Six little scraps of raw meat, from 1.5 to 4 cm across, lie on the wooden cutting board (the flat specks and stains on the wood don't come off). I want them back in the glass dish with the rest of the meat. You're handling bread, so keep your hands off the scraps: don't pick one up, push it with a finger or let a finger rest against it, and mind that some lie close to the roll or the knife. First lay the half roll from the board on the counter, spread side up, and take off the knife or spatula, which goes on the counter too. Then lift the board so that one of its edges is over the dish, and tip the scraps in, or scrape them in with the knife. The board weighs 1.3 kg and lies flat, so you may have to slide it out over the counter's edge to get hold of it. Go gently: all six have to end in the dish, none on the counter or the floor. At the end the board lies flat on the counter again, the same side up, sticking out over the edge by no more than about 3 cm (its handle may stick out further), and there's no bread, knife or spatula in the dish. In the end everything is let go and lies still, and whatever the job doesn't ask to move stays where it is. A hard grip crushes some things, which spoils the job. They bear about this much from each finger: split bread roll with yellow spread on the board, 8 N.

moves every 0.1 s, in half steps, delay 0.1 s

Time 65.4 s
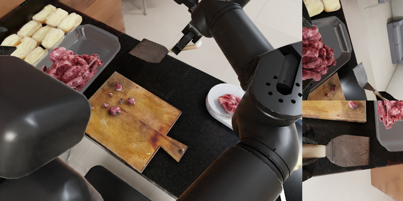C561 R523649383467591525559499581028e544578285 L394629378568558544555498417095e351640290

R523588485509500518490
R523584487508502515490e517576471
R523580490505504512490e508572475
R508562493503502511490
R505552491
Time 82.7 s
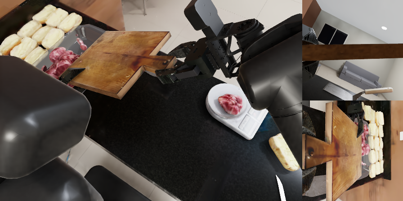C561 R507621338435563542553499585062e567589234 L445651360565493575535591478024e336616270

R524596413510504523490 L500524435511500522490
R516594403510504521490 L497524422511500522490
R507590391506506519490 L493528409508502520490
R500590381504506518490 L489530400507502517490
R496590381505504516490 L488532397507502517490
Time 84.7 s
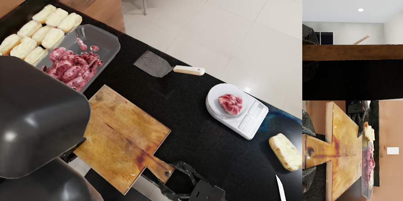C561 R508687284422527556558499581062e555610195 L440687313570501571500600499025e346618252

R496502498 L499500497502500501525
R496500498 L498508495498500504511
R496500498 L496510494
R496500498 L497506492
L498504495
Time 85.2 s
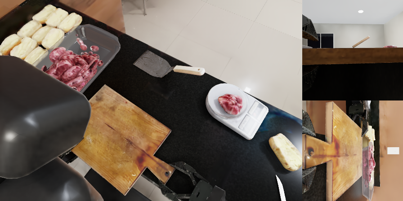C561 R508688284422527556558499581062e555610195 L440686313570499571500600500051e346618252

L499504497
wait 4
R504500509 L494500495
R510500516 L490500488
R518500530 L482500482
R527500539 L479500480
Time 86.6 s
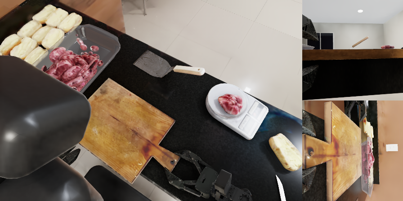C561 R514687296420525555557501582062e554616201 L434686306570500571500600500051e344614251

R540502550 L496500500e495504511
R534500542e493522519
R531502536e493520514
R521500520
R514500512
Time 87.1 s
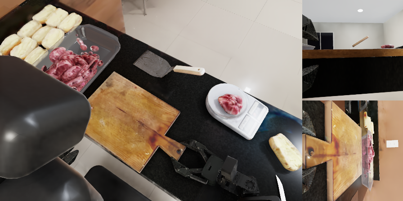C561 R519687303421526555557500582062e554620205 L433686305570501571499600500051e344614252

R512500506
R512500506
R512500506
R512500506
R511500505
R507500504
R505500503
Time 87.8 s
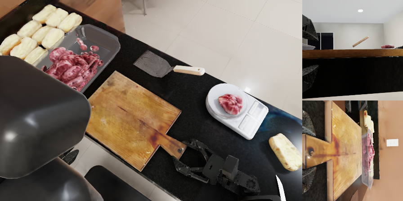C561 R520688304421526556558500582062e553620205 L433686306570500571500600500051e344614252

R505500503
R502500501500500500523
R500500500500500500523
R503484495500500500520
R504470488500498500510
R518452478
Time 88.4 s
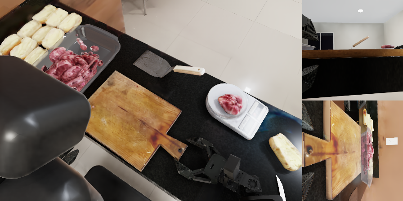C561 R522685304422526557559500581083e554618204 L433686306570500571500600500051e344614252

R526440471
R538434461
R543434455
R539446459
R531460466
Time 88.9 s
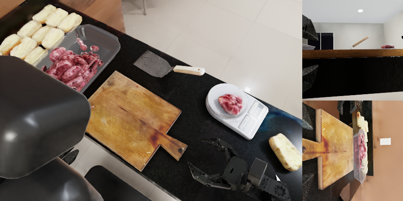C561 R531669298422526557559500581085e558605199 L433686306570500571500600500051e344614252

R511480479
R499496488
R490500493
R492502494
R492502494
R492502494
R494502495
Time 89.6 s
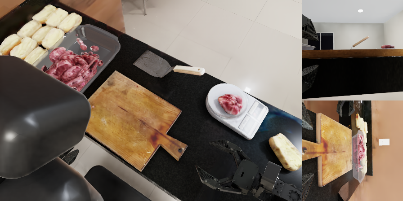C561 R535665295422526557559500581085e559600197 L433686306570500571500600500051e344614252

R496502495
hold
hold
hold
hold
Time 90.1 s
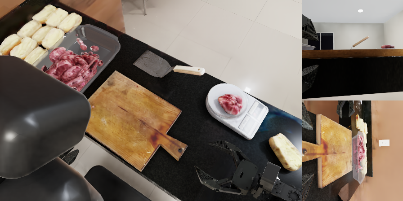C561 R534665294421526556558500581085e559600197 L433686306570500571500600500051e344614252

hold
hold
hold
hold
hold
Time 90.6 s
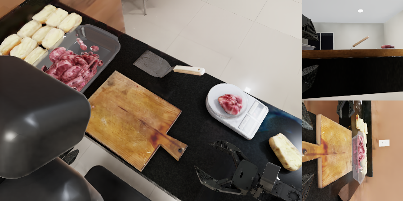C561 R534665294421526556558500581085e559600197 L433686306570500571500600500051e344614252

hold
hold
hold
hold
hold
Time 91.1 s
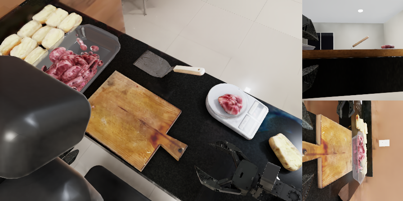C561 R534665294421526556558500581085e559600197 L433686306570500571500600500051e344614252

done
